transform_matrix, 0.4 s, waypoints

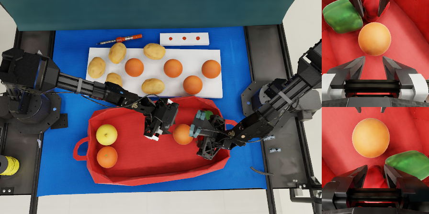R -135 -178 61, 19 41 -89, 92 -40 1, 34. L -99 -75 69, -26 -61 -75, -92 40 0, 35. Camera -300 -30 977, 30 -1 -95, -2 -100 0
right matrix: 0.354 0.916 0.190 -0.135 0.821 -0.402 0.405 -0.178 0.447 0.013 -0.894 0.061; gripper: 0.034
left matrix: -0.304 -0.916 -0.262 -0.099 -0.688 0.401 -0.605 -0.075 0.659 -0.003 -0.752 0.069; gripper: 0.035

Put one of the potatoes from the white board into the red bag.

right matrix: 0.349 0.919 0.184 -0.099 0.825 -0.394 0.405 -0.167 0.445 0.010 -0.896 0.125
left matrix: -0.302 -0.917 -0.260 -0.067 -0.688 0.398 -0.607 -0.062 0.660 -0.004 -0.751 0.133; gripper: 0.034
